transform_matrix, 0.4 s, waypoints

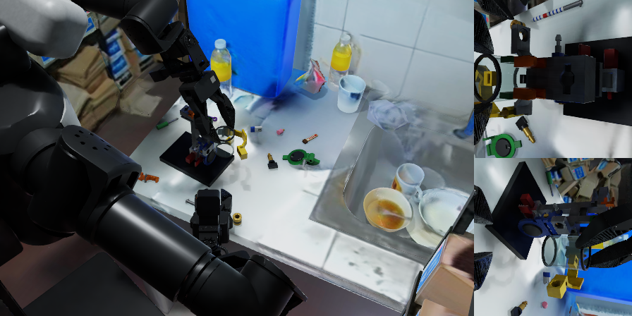R 342 -140 79, 67 66 -33, 70 -71 1, 29. L 445 -70 157, 9 -49 -87, 98 20 -1, 52. Camera -143 -708 1068, 46 46 -76, 71 -70 0
right matrix: 0.233 0.704 0.671 0.342 0.240 -0.711 0.661 -0.140 0.942 0.007 -0.334 0.079; gripper: 0.029
left matrix: -0.177 0.980 0.095 0.445 0.850 0.201 -0.486 -0.070 -0.495 -0.006 -0.869 0.157; gripper: 0.052

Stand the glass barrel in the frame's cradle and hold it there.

right matrix: 0.235 0.703 0.671 0.342 0.239 -0.711 0.661 -0.140 0.942 0.005 -0.334 0.079; gripper: 0.030
left matrix: -0.158 0.983 0.097 0.442 0.851 0.185 -0.492 -0.061 -0.501 0.005 -0.865 0.158; gripper: 0.010
